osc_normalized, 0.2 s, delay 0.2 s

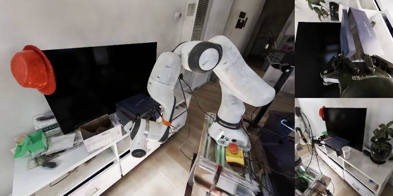R 523 153 162, 57 -79 -24, -13 20 -97, 60. Camera 147 682 742, 42 -74 -53, -86 -51 3

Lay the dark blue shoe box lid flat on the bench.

[0.021, -0.027, 0.002, 0.002, 0.011, 0.007, -0.37]
